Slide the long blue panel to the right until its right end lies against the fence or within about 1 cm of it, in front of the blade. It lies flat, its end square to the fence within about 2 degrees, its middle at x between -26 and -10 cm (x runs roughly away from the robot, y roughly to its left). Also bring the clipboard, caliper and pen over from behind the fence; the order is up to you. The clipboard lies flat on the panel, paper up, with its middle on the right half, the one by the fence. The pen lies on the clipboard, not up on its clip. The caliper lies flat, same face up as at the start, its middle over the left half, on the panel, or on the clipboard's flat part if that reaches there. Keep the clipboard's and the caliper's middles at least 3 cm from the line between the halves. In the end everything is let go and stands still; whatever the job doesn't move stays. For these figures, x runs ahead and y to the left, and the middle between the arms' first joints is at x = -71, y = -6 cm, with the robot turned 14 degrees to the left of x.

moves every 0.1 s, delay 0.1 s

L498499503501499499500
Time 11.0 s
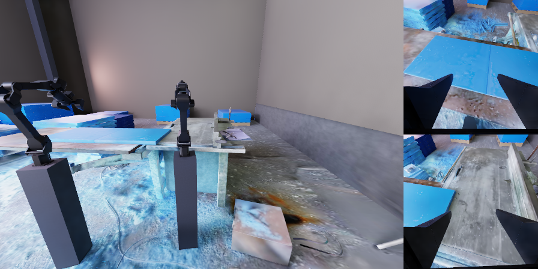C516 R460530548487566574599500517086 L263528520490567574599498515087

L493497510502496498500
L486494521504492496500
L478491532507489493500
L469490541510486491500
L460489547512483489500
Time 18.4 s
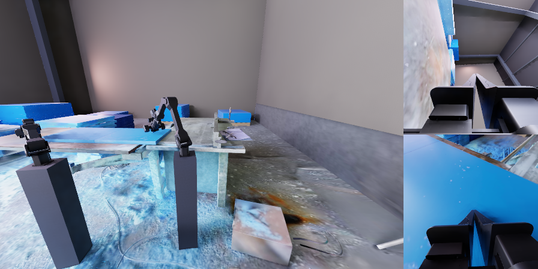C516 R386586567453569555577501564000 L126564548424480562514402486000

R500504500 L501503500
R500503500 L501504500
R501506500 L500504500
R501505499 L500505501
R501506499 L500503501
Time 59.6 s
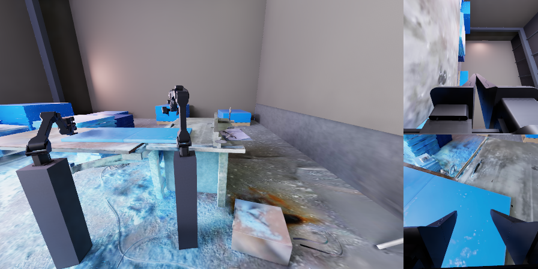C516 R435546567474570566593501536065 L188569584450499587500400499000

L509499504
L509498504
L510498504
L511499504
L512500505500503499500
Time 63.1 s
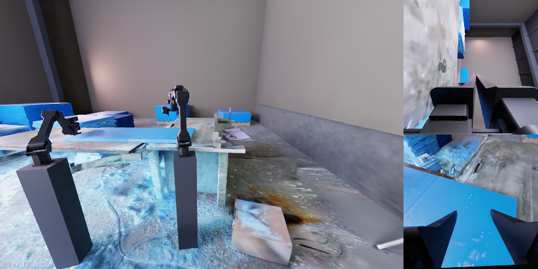C516 R435546567474570566593501536065 L197569585453499588501400499000

L517499506500505499500
L516499506500504499500
L516499506501504499500
L516499506501504500500
L516499506500504500500
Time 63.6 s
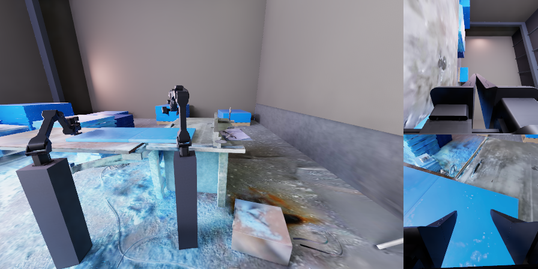C516 R435546567474570566593501536065 L199569585455499589500400499000

L516499506500504499500
L517500506500504499500
L517500506500504499500
L516499505501504499500
L516499505501504499500
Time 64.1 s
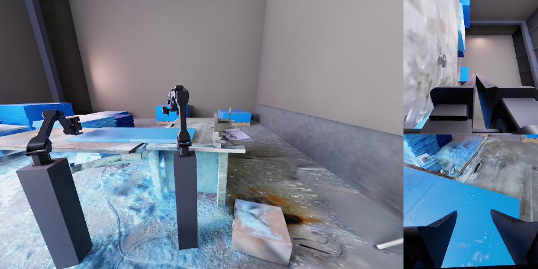C516 R435546567474570566593501536065 L201569586456500590501400500000

L516500505500504499500
L516499506500503499500
L517499506500504499500
L516499506501504499500
L515499505501504499500
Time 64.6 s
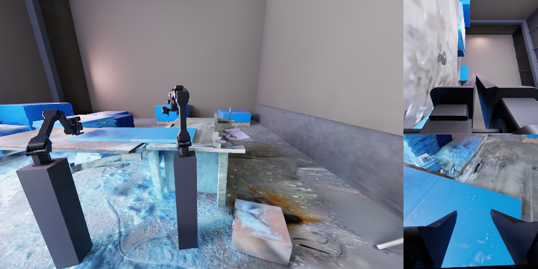C516 R435546567474570566593501536065 L203569586457500590500400500000

L514499505501503500500
L513499505
L512500505500503499500
L512499505500503499500
L512500505500503499500
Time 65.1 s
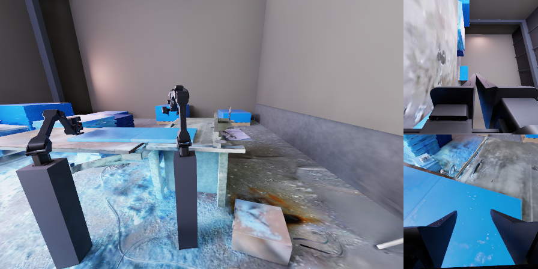C516 R435546567474570566593501536065 L203569586457499590501400500000

L512499505501503499500
L511498504501503499500
L512499505500504499500
L512499505500503499500
L511499505501503499500
L512499505501503500500
L511498505501503500500
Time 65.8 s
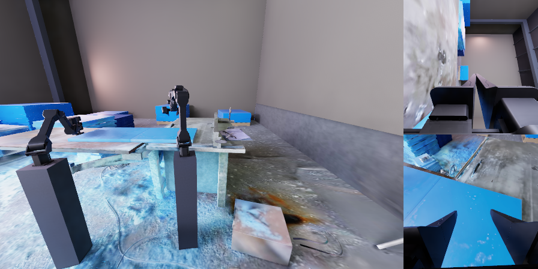C516 R435546567474570566593501536065 L204569586457499590500400499000

L511499504500503499500
L511499504500503499500
L512499505500503499500
L513499505501503499500
L513499505501503499500
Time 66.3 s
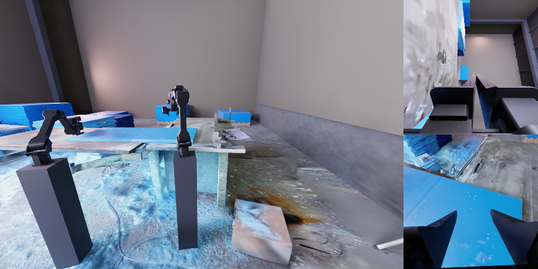C516 R435546567474570566593501536065 L204569586457500590500400500000

L515499505501504500500
L516498505501504500500
L516500505500504499500
L517499506500504499500
L517498506500504499500
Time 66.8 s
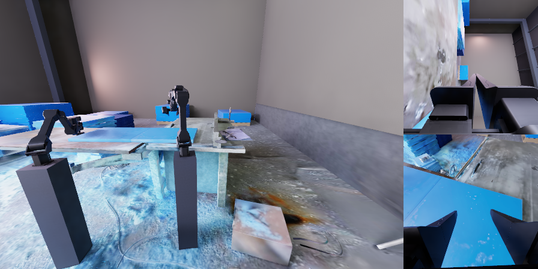C516 R435546567474570566593501536065 L205569586458499591501400499000

L516498505501504499500
L517499506501504499500
L516500505500503499500
L516499505500504499500
L516499505500504499500
